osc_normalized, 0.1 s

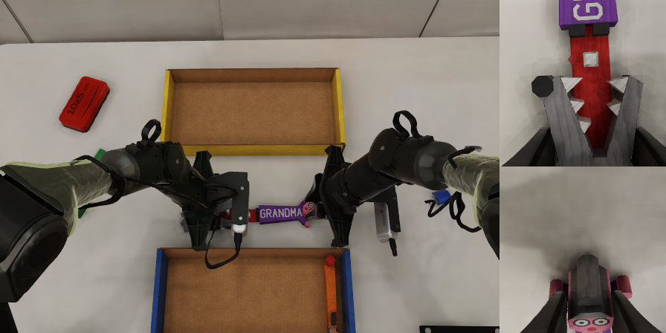R 270 -102 33, 0 42 -91, -100 0 0, 24. L 267 61 19, 0 -31 -95, -100 1 -1, 44. Camera -9 -11 857, 40 2 -92, 0 -100 -2

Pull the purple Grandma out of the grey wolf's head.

[0.001, -0.018, 0.000, 0.000, 0.000, 0.000, 1.00, 0.000, 0.000, 0.000, 0.000, 0.000, 0.000, 1.00]
